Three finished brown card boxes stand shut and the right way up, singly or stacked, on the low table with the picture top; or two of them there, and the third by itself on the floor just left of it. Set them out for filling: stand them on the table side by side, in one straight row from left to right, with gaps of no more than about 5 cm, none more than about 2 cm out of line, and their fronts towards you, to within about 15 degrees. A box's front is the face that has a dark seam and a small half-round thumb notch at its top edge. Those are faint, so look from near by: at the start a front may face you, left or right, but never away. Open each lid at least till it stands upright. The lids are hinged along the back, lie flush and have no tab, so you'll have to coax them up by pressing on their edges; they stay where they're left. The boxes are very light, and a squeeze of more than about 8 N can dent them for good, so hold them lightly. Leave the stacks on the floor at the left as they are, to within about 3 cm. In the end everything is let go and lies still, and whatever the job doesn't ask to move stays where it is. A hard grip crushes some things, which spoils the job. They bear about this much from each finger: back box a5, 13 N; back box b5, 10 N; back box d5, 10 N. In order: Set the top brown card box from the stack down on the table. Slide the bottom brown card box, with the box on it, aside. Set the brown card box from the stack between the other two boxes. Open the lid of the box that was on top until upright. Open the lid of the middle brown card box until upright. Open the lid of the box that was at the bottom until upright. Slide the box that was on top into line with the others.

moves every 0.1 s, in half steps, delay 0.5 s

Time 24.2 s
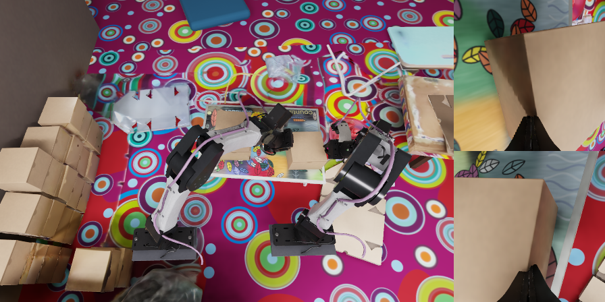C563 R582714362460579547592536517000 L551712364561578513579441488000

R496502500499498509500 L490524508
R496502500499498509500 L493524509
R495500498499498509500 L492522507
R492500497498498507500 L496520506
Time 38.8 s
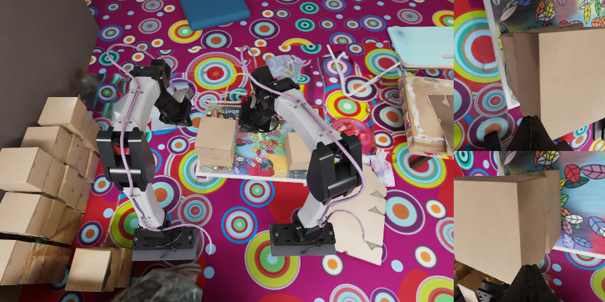C563 R505685364456590508588545482000 L463686374543590501589458482000

hold
hold
hold
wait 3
R499512503 L501510504
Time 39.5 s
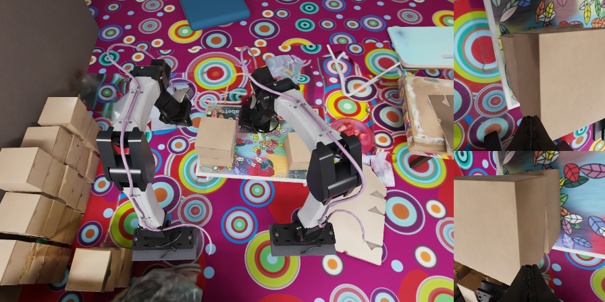C563 R505685365456589508588545482000 L463686374543590501589458482000

R496524506 L502524510
R495534504500498500500 L501538508
R495538504 L500544506
R494538502 L500546504
R494532502 L500540504
R495524504 L500532506502498499500
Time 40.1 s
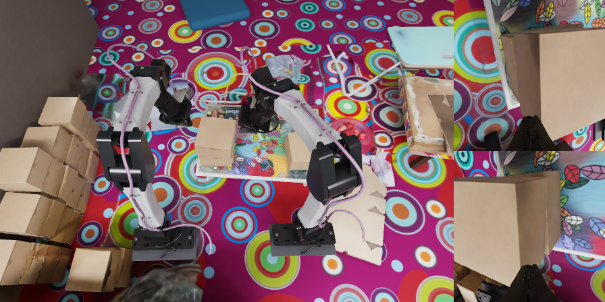C563 R505687365456590508588545482000 L464687374543590501589458482000

R490514506 L506522504
R483508507 L511512502
R482504505 L513506501
R482504503 L517502500
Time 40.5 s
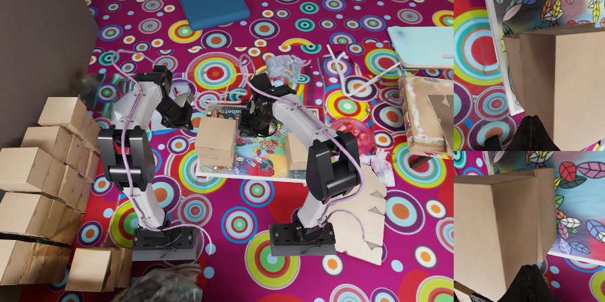C563 R505694364457590507588544481000 L463694373543590500589458482000

R484506502 L520500496
R484506502 L519498495
R491504504 L514494497
R495502504 L506492500
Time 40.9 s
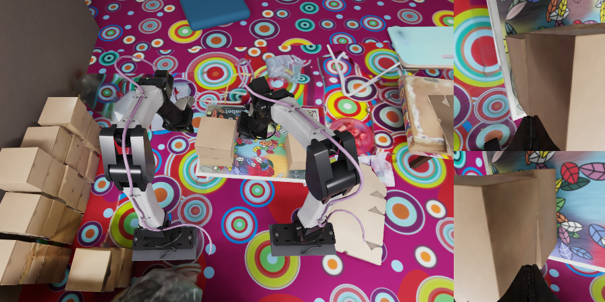C563 R503695364456589508588545483000 L464697374543590501589458483000

R500500504 L504492500
L504494499
L504494499
L504494499
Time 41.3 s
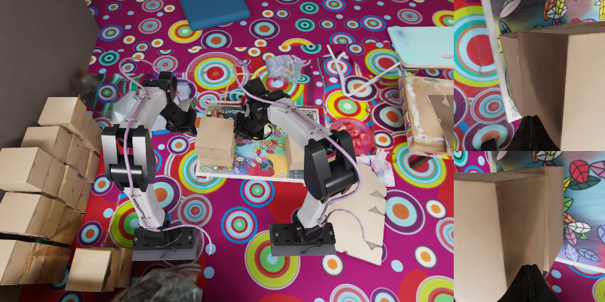C563 R500696364456589508588545483000 L466697373543590500589458483000

L504494499
hold
R499498503
R497496503
R497496503
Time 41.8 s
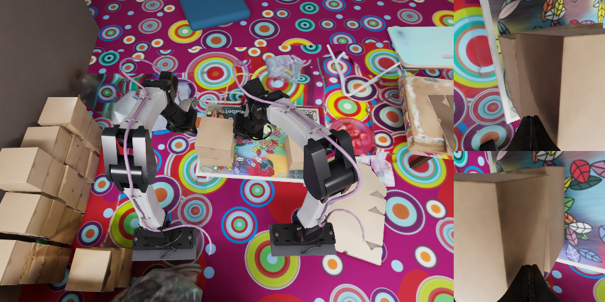C563 R501696364456589508588545483000 L467697373543590501589458484000

R499496503
R499496503
R499496503
R487492505501498504500 L510500498499502498500
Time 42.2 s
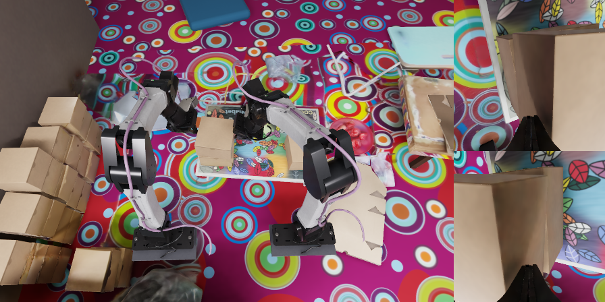C563 R500696364456590508588545483000 L467696373543590502589458483000

R477490507505496507500 L521498494498502494500
R471488507504496509500 L528494494499504492500
R472486505504496511500 L528492494498504490500
R472478505502496512500 L523482493498502488500
R470468505503494514500 L525474492498504488500
R472446505505494513500 L526450494498504488500
R471428503505494513500 L526428496499504487500
R502440495505492513500 L554436496499502487500
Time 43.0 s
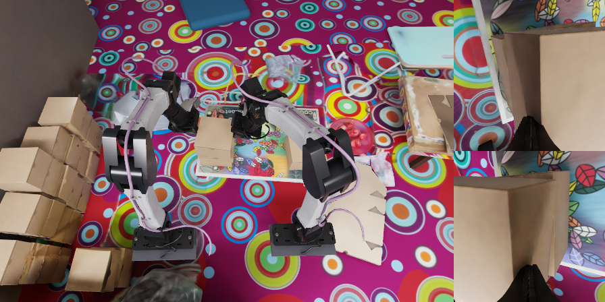C563 R499695365456589509588545484000 L469696372544590501589457483000

R533460485501488513500 L583456492497500486500
R534478478499488513500 L587476487495502487500
R542480475499484513500 L594480489497500486500
R544480474502482516500 L598482492499496487500
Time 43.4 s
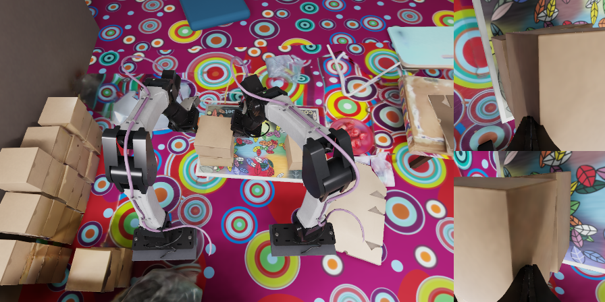C563 R499691366456589510588545483000 L468693374543590502589458482000

R530478478503482518500 L584482495499496487500
R538480477503482518500 L591482497502496489500
R540480476503480518500 L594482498502494489500
R527480476503482518500 L582482500504496488500
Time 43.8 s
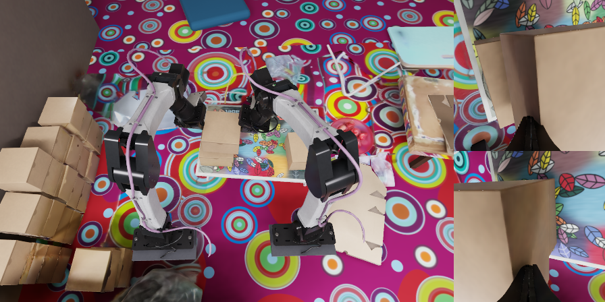C563 R507689367458590509589543482000 L477689372544590501589457483000

R533482474500482517500 L589482504504496488500
R537482473500480517500 L594482509506494487500
R527480475501484519500 L586482512506496487500
R531488481498484518500 L594492515506496487500
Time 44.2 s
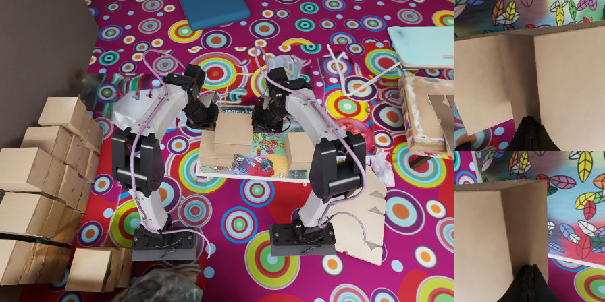C563 R519689366458591507589543485000 L488689370544590502589457486000

R533496485498482518500 L596504521505494490500
R519496488498484518500 L583508521505496490500
R513518490498486518500 L579530521503496490500
R504534494498486518500 L571544522505496490500
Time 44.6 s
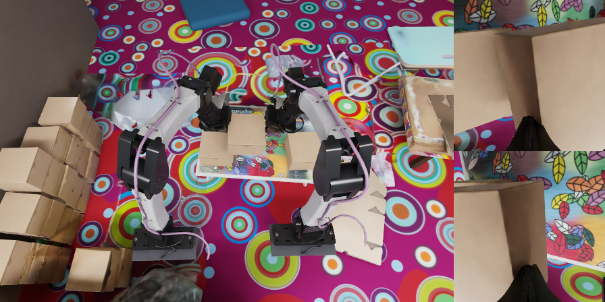C563 R530689366458591506590542487000 L499687368545589503589455488000

R498554494496488519500 L564564522505498490500
R489570494496492519500 L556582517503502490500
R477574490497492520500 L544586519503502492500
R473570491501494519500 L538584522506504489500
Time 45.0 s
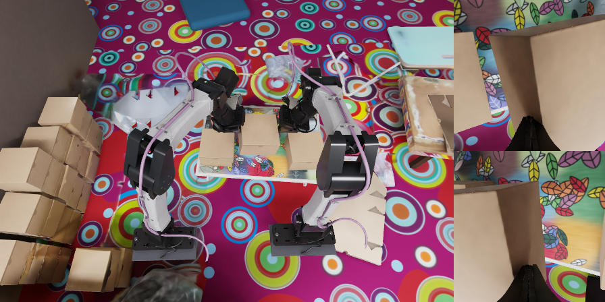C563 R538691367458591505590542491000 L507688368545589505589455490000

R473562491503496518500 L538576520508504488500
R473556491503496518500 L537570518510504487500
R474534493503496518500 L537546518508504488500
R472524489501496519500 L534536515508506488500
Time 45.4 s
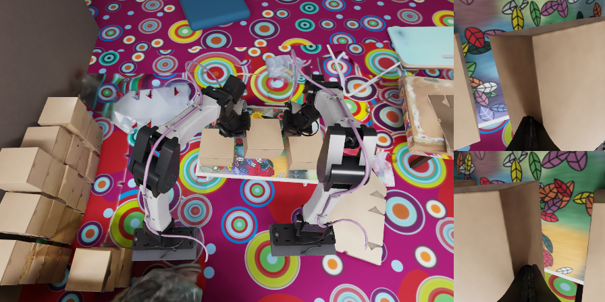C563 R541703366458591502591542492000 L510701368545589504589456493000

R472518483501498519500 L530530512508506488500
R479516478498498518500 L522530507506504493500
R484510481497498514500 L514526508503504497500
R486502486499498513500 L514516509503504497500
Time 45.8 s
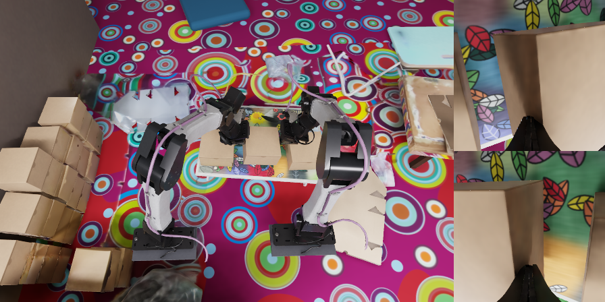C563 R541712366458591502591542493000 L510710368545589505589456493000

R492502484498498511500 L510518509501502497500
R495504482495500510500 L503520507500502500500
R499504481495500508500 L498522507501500502500
R497506482494500507500 L494524507
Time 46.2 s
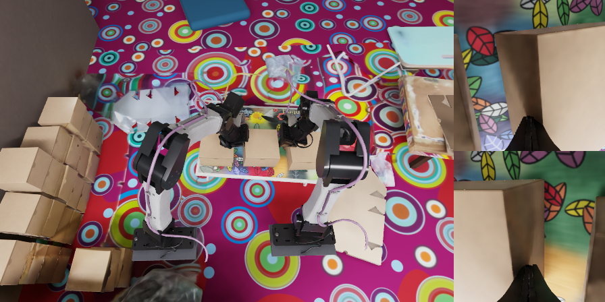C563 R541715366458591504590542494000 L510713368545589507589455493000

R503506480494500507500 L490524506500500504500
R507506480495500504500 L484522508
R507506480495500504500 L487518510
R503508480493498505500 L490518506
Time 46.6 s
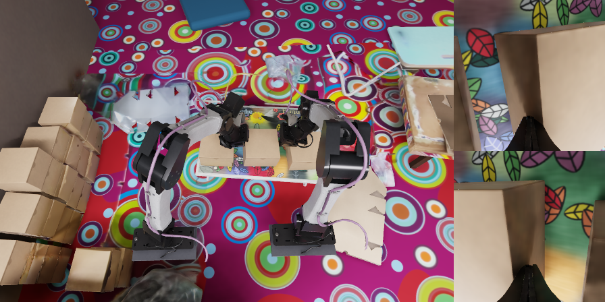C563 R541715366458590505590543494000 L510713368545589507589455493000

R501506480493498505500 L490516508
R500506478493498505500 L491516510
R501506480493500505500 L493516509
R501506480493500505500 L493514509
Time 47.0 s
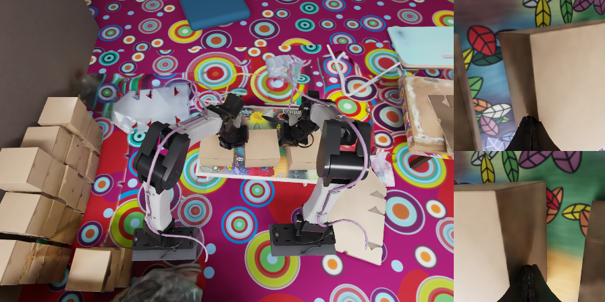C563 R542715367458590505590543494000 L510714367545589506589456493000

R498506479493500505500 L493514509
R496504480493498505500 L494514507
R494502485495500504500 L495512504
R497500493 L499506503
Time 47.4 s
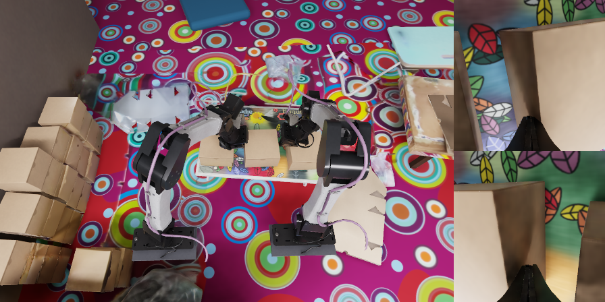C563 R543715367458590505590543494000 L510714367545589506589456493000

R499500496
hold
hold
hold
